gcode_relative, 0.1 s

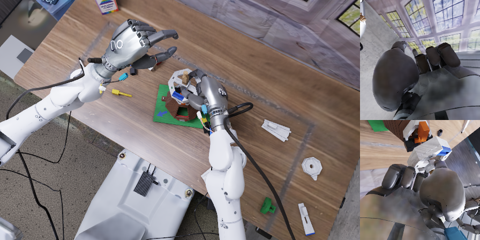R 577 -14 253, 4 76 -65, -100 4 -2, 23, tips -35 -150 236, -34 -183 238, -13 -152 139, 9 -147 136, 26 -157 126. L 598 34 427, 74 -62 -26, 38 7 92, 24, tips -35 142 237, -34 174 237, -12 143 142, 9 141 144, 23 151 131. Camera 318 -134 956, 20 11 -97, 48 -88 0

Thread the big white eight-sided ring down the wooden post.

T1 G91 G1 X-0.4 Y0.2 Z-2.7 A0.0 B0.0 C0.0 S0.0
T2 G91 G1 X0.0 Y0.0 Z0.0 A0.0 B0.0 C0.0 S22.6
